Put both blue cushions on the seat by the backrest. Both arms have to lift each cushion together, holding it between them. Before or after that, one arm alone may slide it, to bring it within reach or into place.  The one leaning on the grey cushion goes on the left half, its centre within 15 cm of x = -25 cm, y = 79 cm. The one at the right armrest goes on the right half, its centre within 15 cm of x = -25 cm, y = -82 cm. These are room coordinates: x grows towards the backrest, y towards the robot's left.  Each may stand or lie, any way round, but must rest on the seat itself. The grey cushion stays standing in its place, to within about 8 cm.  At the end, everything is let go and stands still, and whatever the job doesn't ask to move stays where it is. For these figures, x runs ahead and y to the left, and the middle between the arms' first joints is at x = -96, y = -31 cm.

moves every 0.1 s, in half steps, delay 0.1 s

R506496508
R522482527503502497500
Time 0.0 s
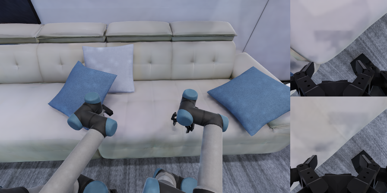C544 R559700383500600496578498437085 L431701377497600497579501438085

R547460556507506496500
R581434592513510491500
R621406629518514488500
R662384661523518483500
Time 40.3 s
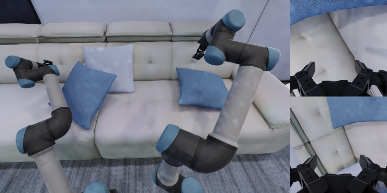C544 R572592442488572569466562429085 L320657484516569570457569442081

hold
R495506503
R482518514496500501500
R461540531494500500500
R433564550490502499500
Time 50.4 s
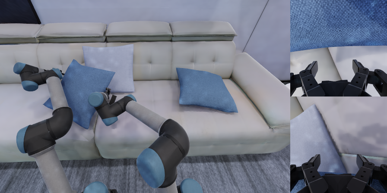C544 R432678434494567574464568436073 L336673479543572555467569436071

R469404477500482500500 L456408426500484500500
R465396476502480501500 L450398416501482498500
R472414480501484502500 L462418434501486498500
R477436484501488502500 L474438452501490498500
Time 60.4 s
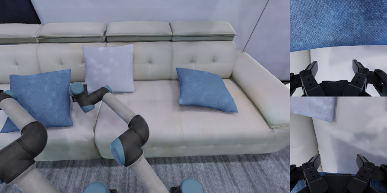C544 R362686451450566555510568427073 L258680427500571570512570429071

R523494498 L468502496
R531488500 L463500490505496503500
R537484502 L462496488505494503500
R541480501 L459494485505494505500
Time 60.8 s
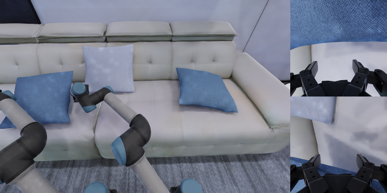C544 R365687450449566555510568427073 L255680427498570571512571430071

R545478502 L455492482507492506500
R553452489 L459468468508490508500
R558430476 L464442455511486511500
R564402463 L474414441515484514500
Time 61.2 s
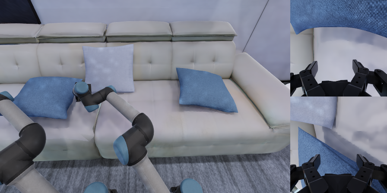C544 R370684450449566555510568427073 L251677425494568573512573433071

R569382452 L486390430518482517500
R582370447502498499500 L503378426519484515500
R597364445 L516372426517486515500
R580394457 L517402443512490509500
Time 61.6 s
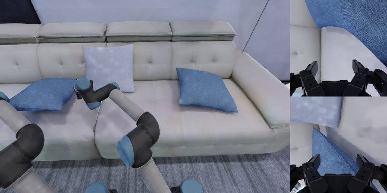C544 R377672445449566555510568428073 L249666418486562577512578439071

R594394459504500499500 L529404446510492509500
R603394461506500500500 L539404448509492506500
R620386460508500500500 L547398446509494505505
R633378459510500501500 L555392442509494505505
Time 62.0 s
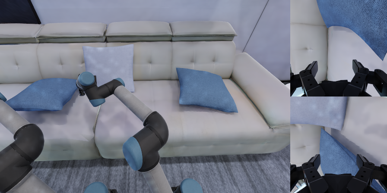C544 R388659440449565556511569429073 L253653412480558579511581443071

R606404466508500500500 L543416454507496504506
R610402467508500500500 L545414454507496504506
R613400466508500500500 L548412453507496504500
R624390463508500500505 L555404450507496504500
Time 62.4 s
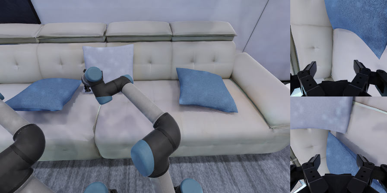C544 R402646436449563558511572432073 L259642407478555580510583446076

R635382459508500500505 L560396446509496505500
R606408466506500502507 L547418457508496502500
R611404465508500500507 L547416455508496502500
R613402464508500500500 L549412455508496502500
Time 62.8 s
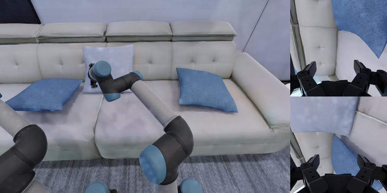C544 R416633432449561560511574434077 L266630402476552582509585449077

R624392461508500500500 L555404450508496502500
R636384457510500501500 L558396447507496504500
R606408466506500500500 L545418456506498502505
R611406465508500500500 L547416457507498504505
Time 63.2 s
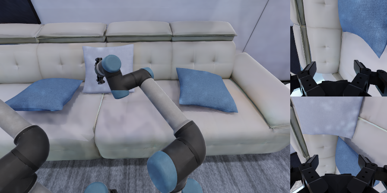C544 R429621428449559563510577437080 L272619397474549583509587451077

R613402464508500500500 L549414455508498502505
R624392461508500500500 L555402450507496504507
R634384457508500500500 L560394448509496505500
R606410466506500500505 L547418457508496502500
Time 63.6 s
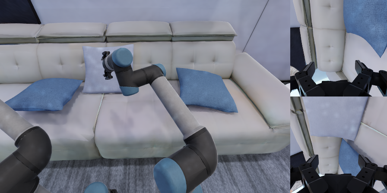C544 R443609424449556565510579439080 L278609392473546584508588454082

R609406465508500500505 L547414455508496502500
R611400463508500500505 L550410453508496502500
R589420470506500502505 L539428463506498502500
R566440476 L528446472
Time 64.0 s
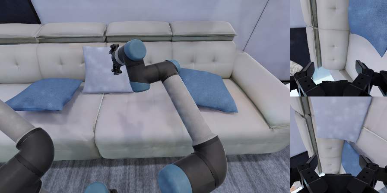C544 R456598421449555566510581442084 L284598387471543585508590457084

R540462484 L515468481
R522478489 L507482489
R512488493 L502492492
R508492494 L500494494
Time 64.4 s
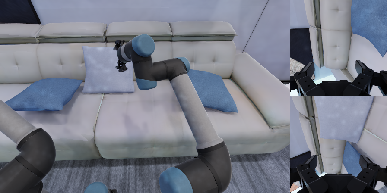C544 R462593419448554567510581442085 L287593385471542586507591458084

R503494495 L499496496
R501496496 L499498496
R501498498
hold
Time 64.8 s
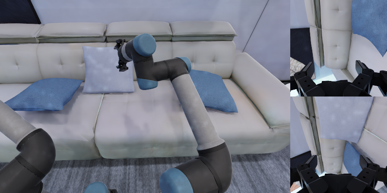C544 R463592418448553567510581443085 L287593384471542586507591458084

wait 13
L505506512498500499500
L517524536493500494500
L540552575485500488500
L570586618474500481500
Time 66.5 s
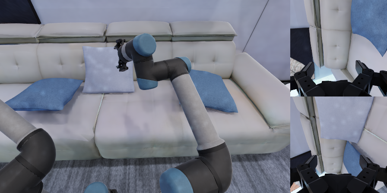C544 R463592418448553567510581443085 L288594385471543585508590457084

L609622657463502476500
L651656687451502474500
L630630650458502480500
L662648653449504482500
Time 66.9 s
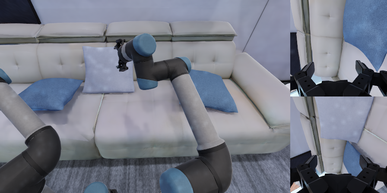C544 R463592418448553567510581443085 L299606402476556579516583446084

L695662647439506488500
L662630614451506491500
L698646611441508497500
L725654597434510507500
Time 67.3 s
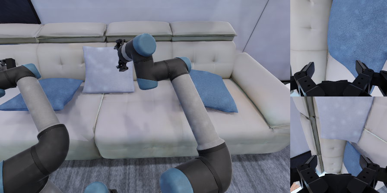C544 R463592418448553567510581443085 L319624420481574565519568429084

L684622572446508508500
L706628559442512518500
L715624541439516527500
L729622528437520535500
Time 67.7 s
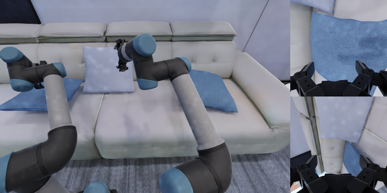C544 R463592418448553567510581443085 L342640430481587546515549414084

L680592517451518530500
L673580505455520538500
L656566498461520539500
L647556494464522542500
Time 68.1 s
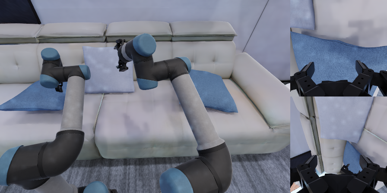C544 R463592418448553567510581443085 L366653433472592528502529404084

L628544493471520540500
L597530493477518531500
L564518494486512521500
L536510495493508512500
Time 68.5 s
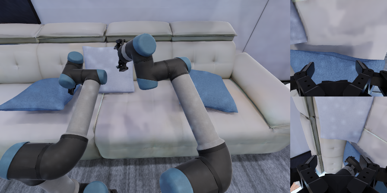C544 R463592418448553567510581443085 L382658432459589519491516402084

L519506497496504507500
L509504498
L504502499
hold
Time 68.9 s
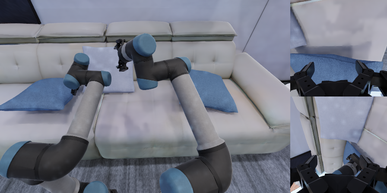C544 R463592418448553567510581443085 L385659431456588518488514402084

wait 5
L497510505
L493520511
L490530514
L487540517
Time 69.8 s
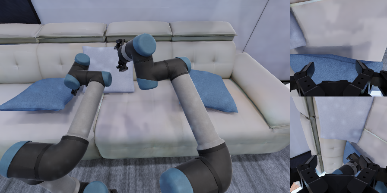C544 R463592418448553567510581443085 L385660432455588518487513402084

L485544519
L482546520
L485540519
L485540519
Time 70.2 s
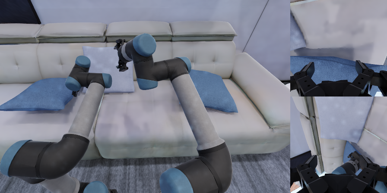C544 R463592418448553567510581443085 L384664434455588518487513402084

L485540519
L483542518
L482544520
L482546520498498499500
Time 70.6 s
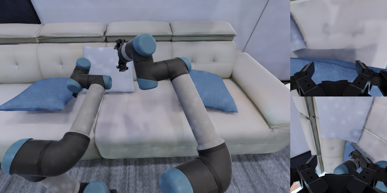C544 R463592418448553567510581443085 L382669436455588518487513402084

L482546520
L482548520
L482548520
L480548520
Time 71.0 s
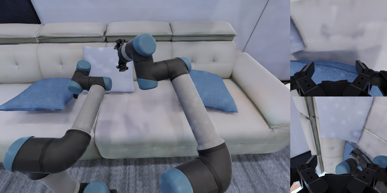C544 R463592418448553567510581443085 L381674438455588517488513402084

L480548520
L480548520
L483544518
L483544518
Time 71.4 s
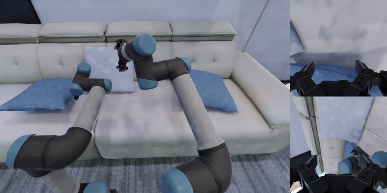C544 R463592418448553567510581443085 L379679441455588517488513402084

L483544518
L480544520
L480546520
L480546520499498502500
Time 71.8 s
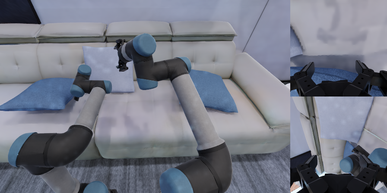C544 R463592418448553567510581443085 L377684443455588517488513402084

L483540516
L479538515
L474536514
L470538513
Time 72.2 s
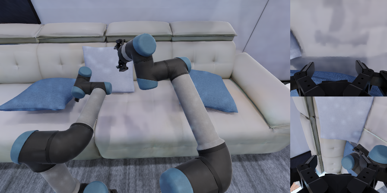C544 R463592418448553567510581443085 L376688445455588517488513402084

L466538512
L468536512
L463530509
L457526505
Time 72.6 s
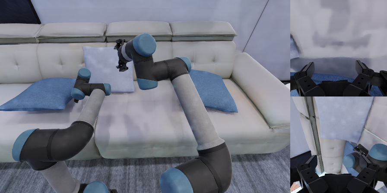C544 R463592418448553567510581443085 L372692446455588517488513401084

L452520502
L451518499
L457514499
L457510497
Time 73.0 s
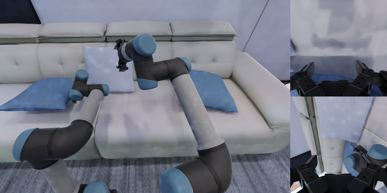C544 R463592418448553567510581443085 L368694447455588517488513401084

L455508496500502500500
L452504495
L448502494500504500500
L445502496500506500500
